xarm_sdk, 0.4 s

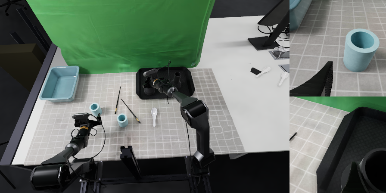R 511 -60 128, 69 32 -65, 41 -91 -2, 44. L 279 311 106, 87 4 -49, 5 -100 1, 95. Camera -146 -21 950, 55 0 -84, -4 -100 -2
right.set_servo_cartesian([511.3, -60.3, 127.9, -178.6, -49.2, 22.9])
right.set_gripper_position(375)
left.set_servo_cartesian([278.8, 310.6, 105.8, 178.5, -60.8, 4.3])
left.set_gripper_position(805)

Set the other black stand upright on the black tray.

right.set_servo_cartesian([513.5, -62.0, 107.2, -180.1, -49.8, 24.3])
right.set_gripper_position(0)
left.set_servo_cartesian([278.0, 310.0, 101.2, 179.7, -60.0, 2.8])
left.set_gripper_position(803)
